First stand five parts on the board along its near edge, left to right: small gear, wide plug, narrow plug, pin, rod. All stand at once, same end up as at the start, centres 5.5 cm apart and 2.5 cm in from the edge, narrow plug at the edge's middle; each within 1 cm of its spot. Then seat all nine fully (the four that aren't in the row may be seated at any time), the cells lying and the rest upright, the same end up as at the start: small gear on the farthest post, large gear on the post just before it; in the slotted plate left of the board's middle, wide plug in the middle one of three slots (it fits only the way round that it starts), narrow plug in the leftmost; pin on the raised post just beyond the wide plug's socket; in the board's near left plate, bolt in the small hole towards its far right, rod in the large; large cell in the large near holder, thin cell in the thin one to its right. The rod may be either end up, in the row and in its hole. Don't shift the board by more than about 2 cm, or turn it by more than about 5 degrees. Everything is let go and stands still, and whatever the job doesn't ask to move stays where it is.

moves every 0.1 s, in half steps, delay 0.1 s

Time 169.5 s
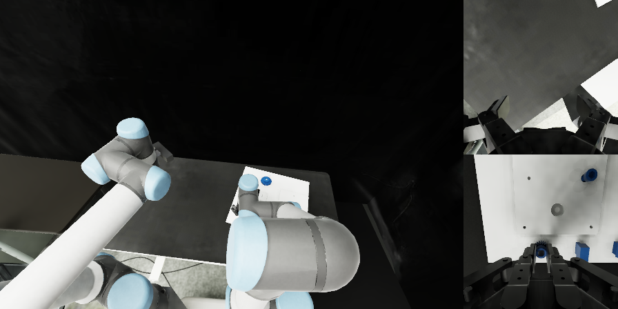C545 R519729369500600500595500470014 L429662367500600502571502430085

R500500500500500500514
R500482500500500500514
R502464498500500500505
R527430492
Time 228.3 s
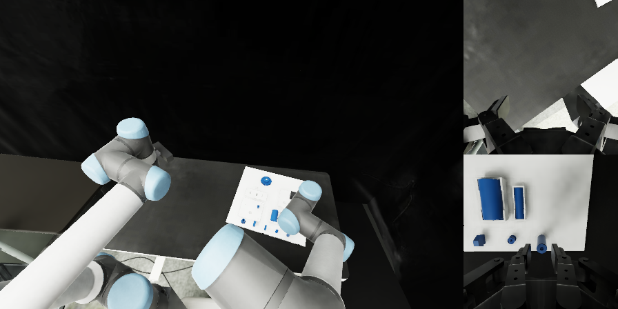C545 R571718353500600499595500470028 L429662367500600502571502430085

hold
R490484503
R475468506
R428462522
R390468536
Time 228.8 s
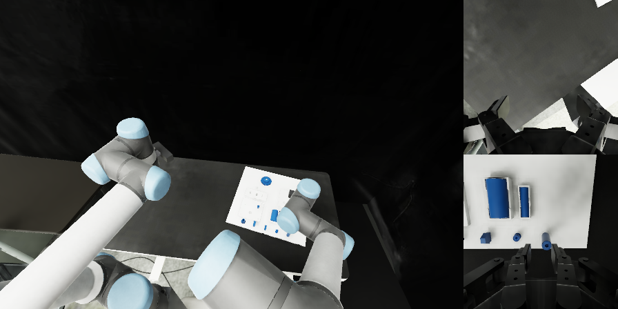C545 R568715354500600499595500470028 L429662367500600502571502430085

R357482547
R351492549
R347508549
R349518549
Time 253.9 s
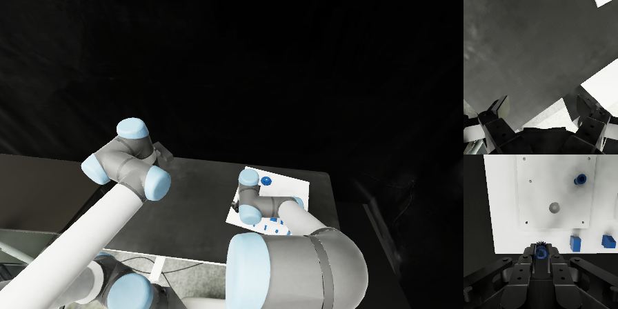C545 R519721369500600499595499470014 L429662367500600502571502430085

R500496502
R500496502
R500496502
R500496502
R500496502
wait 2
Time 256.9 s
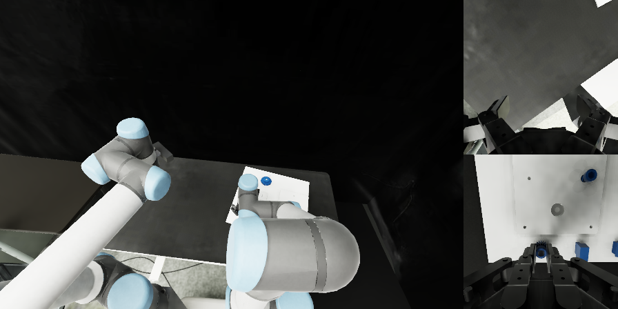C545 R519729369500600500595499470014 L429662367500600502571502430085

R500500500500500500514
R500482500500500500514
R502464498500500500505
R527432492
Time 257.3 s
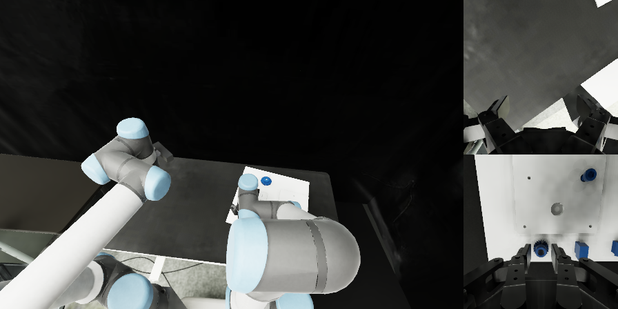C545 R519728369500600499595499470028 L429662367500600502571502430085

R553414487
R593420476
R615438468
R634464462
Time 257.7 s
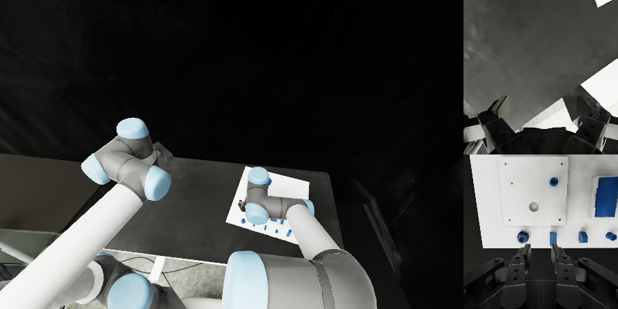C545 R529715365500600499595499470028 L429662367500600502571502430085

R638476460
R638492458
R638498458
R620514463
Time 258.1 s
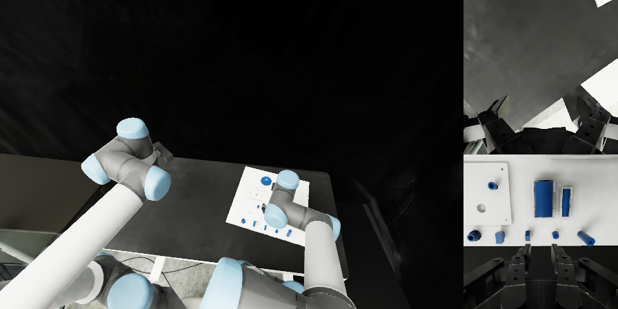C545 R554711358500600499595500470028 L429662367500600502571502430085

R601526467
R560536479
R531536489
R506524497
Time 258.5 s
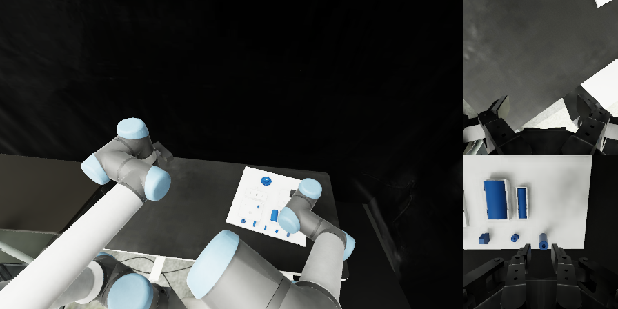C545 R570716353500600500595499470028 L429662367500600502571502430085

R504510496
hold
hold
hold
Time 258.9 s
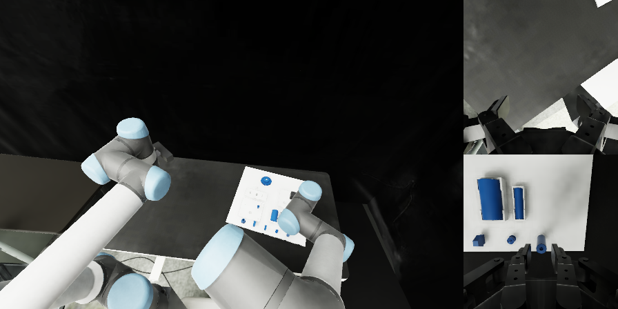C545 R571718353500600500595500470028 L429662367500600502571502430085

hold
R488484503
R475466508
R428462524
R390468536
R355484547
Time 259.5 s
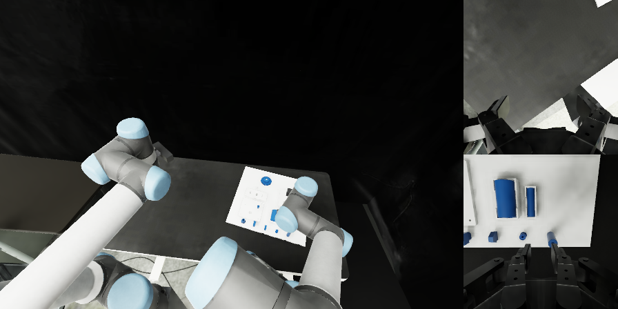C545 R563713355500600499595500470028 L429662367500600502571502430085

R351492549
R347508549
R349518549
R370542543
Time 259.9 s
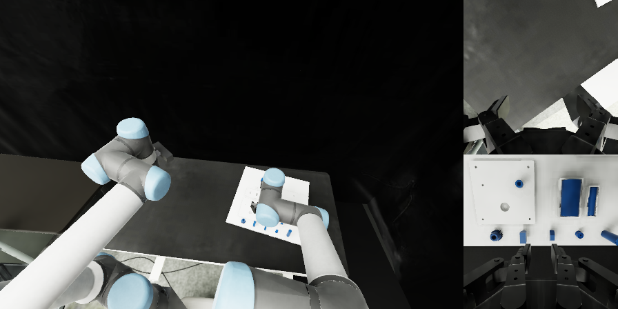C545 R536713363500600499595499470028 L429662367500600502571502430085

R390558538
R438560523
R467550513
R494528503
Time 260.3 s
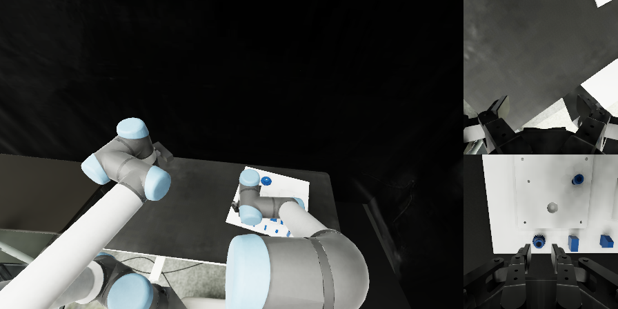C545 R519723369501600499595499470028 L429662367500600502571502430085

R496512504
hold
hold
R498512500
R498522500
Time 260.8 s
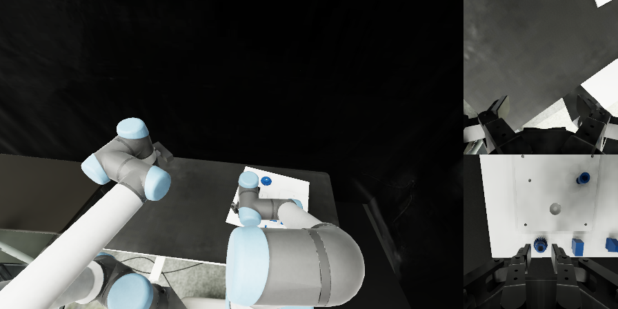C545 R519725369501600500595499470028 L429662367500600502571502430085

R498526500
R498522500
R498512500
R498506500
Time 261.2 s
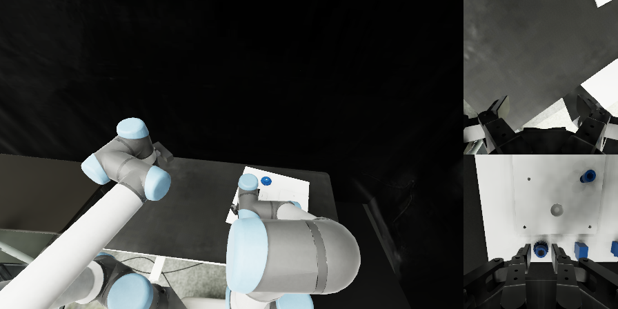C545 R519729369501600500595499470028 L429662367500600502571502430085

hold
hold
R498500500500500500473
R500498500500500500473
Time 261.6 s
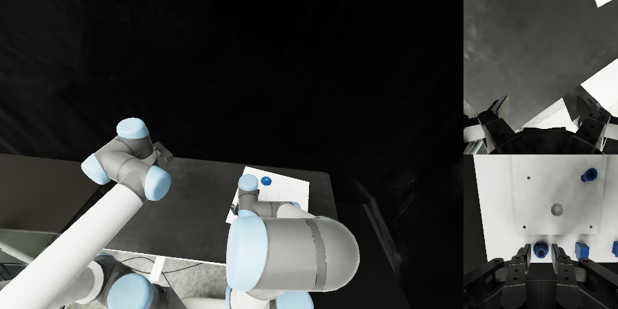C545 R519729369501600499595499470027 L429662367500600502571502430085

R500498500500500500475
R500498500500500500487
R500480502500500500487
R500460502500500500487
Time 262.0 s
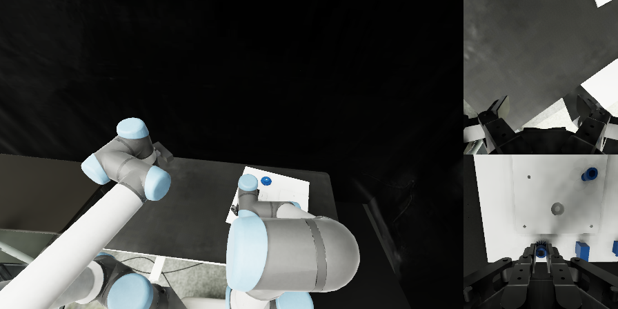C545 R518729369501600499595499470014 L429662367500600502571502430085

R500444502
R500444502
R502462502
R502482502
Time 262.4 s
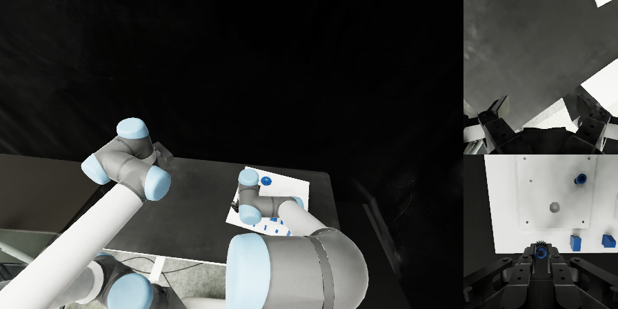C545 R518721369501600499595499470014 L429662367500600502571502430085

hold
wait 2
R500514502
R500532500
R500548498
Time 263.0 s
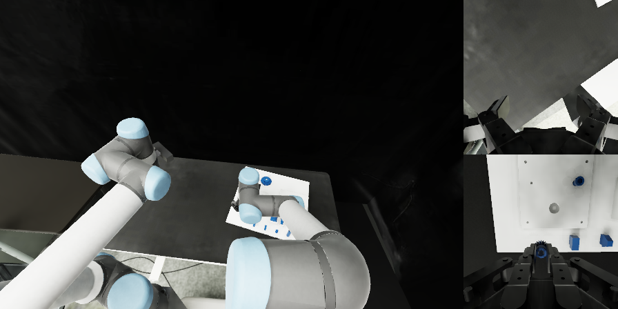C545 R519721369501600499595499470014 L429662367500600502571502430085

R500550498
R500540498
R500528496
R500514496
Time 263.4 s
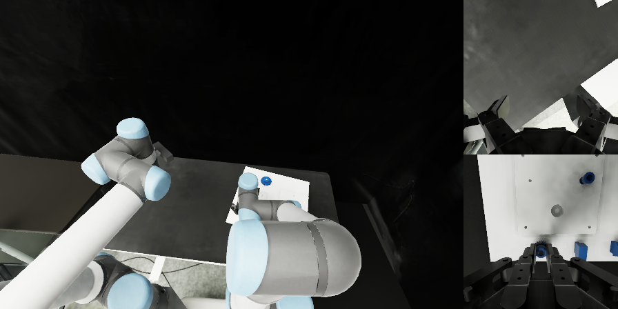C545 R519728369501600500595499470014 L429662367500600502571502430085

R500508496
R500504496
R500504496
R500504496
hold
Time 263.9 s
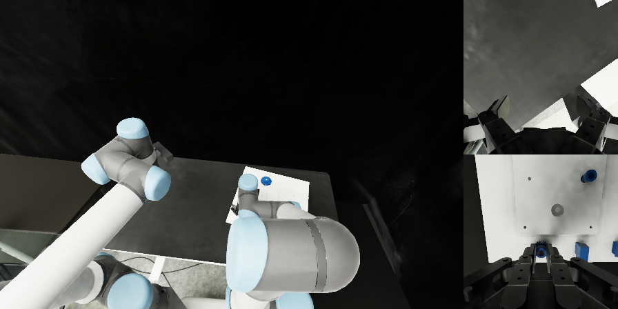C545 R519729369501600500595499470014 L429662367500600502571502430085

hold
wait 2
R500500500500500500514
R500500500500500500514
R500482500500500500514
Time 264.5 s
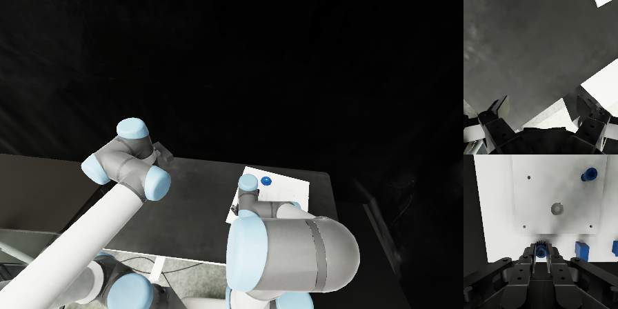C545 R519729369501600499595499470018 L429662367500600502571502430085

R502464500500500500505
R527432494
R551412487
R593418476
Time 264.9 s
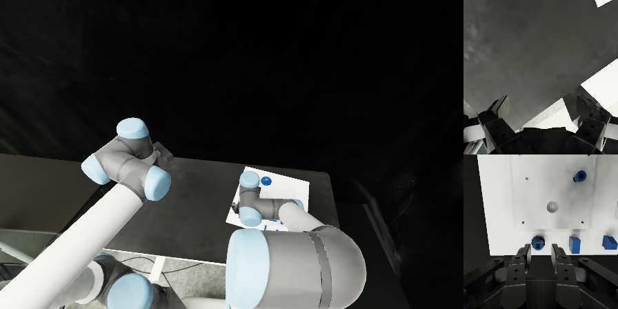C545 R519724368501600499595499470028 L429662367500600502571502430085

R615436470
R634464464
R636474460
R636492458
